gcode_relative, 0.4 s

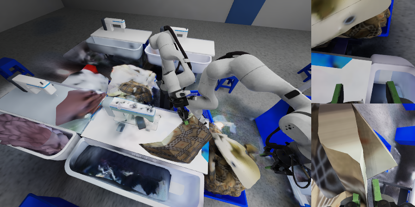R 238 397 402, -2 79 -61, 12 61 78, 18. L -14 769 412, 0 0 -100, 50 87 0, 55. Camera 562 629 1078, -25 -54 -80, -91 42 0

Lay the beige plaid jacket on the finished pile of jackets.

T1 G91 G1 X18.8 Y-37.4 Z-11.1 A4.4 B-1.5 C4.3 S0.0
